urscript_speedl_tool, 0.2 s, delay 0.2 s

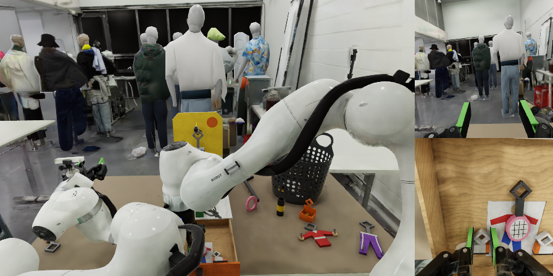R -83 585 610, 0 100 -1, 100 0 3, 26. L -452 406 890, -2 -21 98, 100 1 3, 66. Camera 611, -1 34 94, 100 2 0

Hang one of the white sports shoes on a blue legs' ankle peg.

speedl(in_tool([0.001, -0.001, -0.120, 0.00, 0.00, 0.00]), a=5) # right
rq_move(255) # right
speedl(in_tool([0.000, 0.000, 0.000, 0.00, 0.00, 0.00]), a=5) # left
rq_move(50) # left
